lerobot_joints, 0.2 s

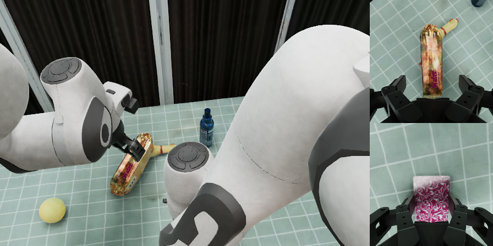R joints 28 18 7 -150 -10 167 94, 334 9 16, 0 0 -100, -100 7 0, 52. L joints 11 7 -19 -145 -11 165 -14, 510 177 126, 22 -12 -97, -48 -88 0, 85. Camera 36 5 755, 67 2 -74, 0 -100 -2
{"right_j1.pos": 28.2, "right_j2.pos": 17.5, "right_j3.pos": 7.5, "right_j4.pos": -150.3, "right_j5.pos": -10.1, "right_j6.pos": 167.3, "right_j7.pos": 94.1, "right_grip.pos": 61, "left_j1.pos": 11.3, "left_j2.pos": 7.2, "left_j3.pos": -19.3, "left_j4.pos": -145.3, "left_j5.pos": -11.0, "left_j6.pos": 165.2, "left_j7.pos": -13.5, "left_grip.pos": 100}

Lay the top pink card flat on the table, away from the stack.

{"right_j1.pos": 28.2, "right_j2.pos": 17.5, "right_j3.pos": 7.4, "right_j4.pos": -150.3, "right_j5.pos": -10.2, "right_j6.pos": 167.3, "right_j7.pos": 94.1, "right_grip.pos": 52, "left_j1.pos": 11.2, "left_j2.pos": 7.2, "left_j3.pos": -19.1, "left_j4.pos": -145.4, "left_j5.pos": -10.8, "left_j6.pos": 165.4, "left_j7.pos": -13.6, "left_grip.pos": 100}
